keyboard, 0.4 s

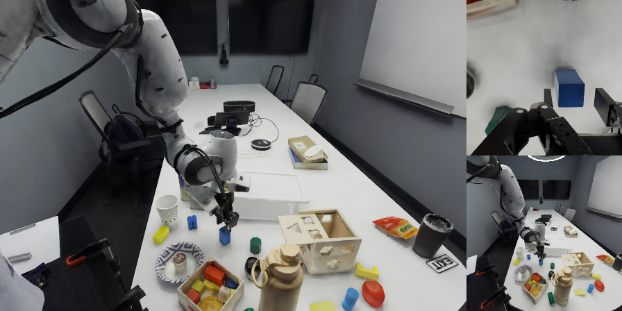R -36 582 589, -1 100 -1, -60 0 80, 49. Camera 664, 0 46 89, 100 0 0

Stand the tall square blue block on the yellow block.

> f14 w1 q1
